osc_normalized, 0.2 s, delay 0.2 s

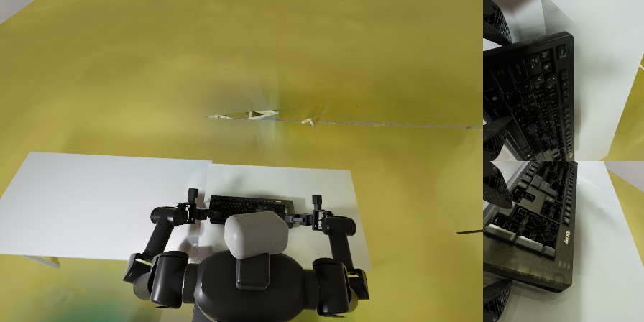R 432 -215 50, 36 67 -66, 33 -75 -58, 92. L 436 153 50, 37 -66 -65, -33 -75 57, 92. Camera -111 40 1378, 56 0 -83, 4 -100 3

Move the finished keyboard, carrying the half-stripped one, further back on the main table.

[0.056, 0.007, -0.057, 0.002, 0.011, -0.009, -1.00, 0.055, 0.010, -0.051, 0.000, -0.002, 0.002, -1.00]
